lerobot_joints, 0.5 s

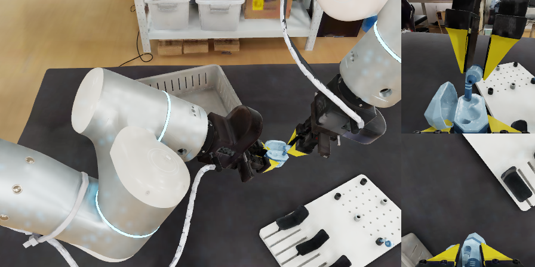R joints -1 -62 38 65 120 166 -35, 503 -132 179, 11 34 -93, -98 20 -5, 15. L joints -1 -52 -14 129 -23 99 97, 501 -91 141, 14 -80 -58, -98 -17 0, 23. Camera 101 47 681, 66 0 -75, -1 -100 -1
{"right_j1.pos": -1.1, "right_j2.pos": -61.7, "right_j3.pos": 37.7, "right_j4.pos": 65.4, "right_j5.pos": 119.7, "right_j6.pos": 166.2, "right_j7.pos": -34.6, "right_grip.pos": 18, "left_j1.pos": -0.7, "left_j2.pos": -51.6, "left_j3.pos": -13.9, "left_j4.pos": 129.4, "left_j5.pos": -23.2, "left_j6.pos": 99.2, "left_j7.pos": 96.9, "left_grip.pos": 27}

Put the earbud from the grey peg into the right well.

{"right_j1.pos": -1.3, "right_j2.pos": -62.2, "right_j3.pos": 37.2, "right_j4.pos": 66.0, "right_j5.pos": 119.2, "right_j6.pos": 165.1, "right_j7.pos": -34.3, "right_grip.pos": 0, "left_j1.pos": -0.7, "left_j2.pos": -51.6, "left_j3.pos": -13.9, "left_j4.pos": 129.4, "left_j5.pos": -23.2, "left_j6.pos": 99.2, "left_j7.pos": 96.9, "left_grip.pos": 0}
